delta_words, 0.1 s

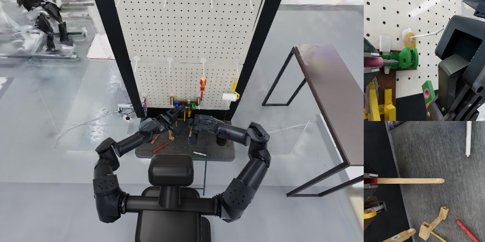R 81 1106 709, -7 86 51, -97 -18 16, 8. L 12 1027 786, 73 -1 69, 0 100 1, 15. Camera 1369, 0 83 55, 100 -1 0

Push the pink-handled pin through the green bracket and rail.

R left 2 away 4 tipaway 1 ccw 5 tipright 7 close 8 L right 3 up 2 tipaway 0 close 15
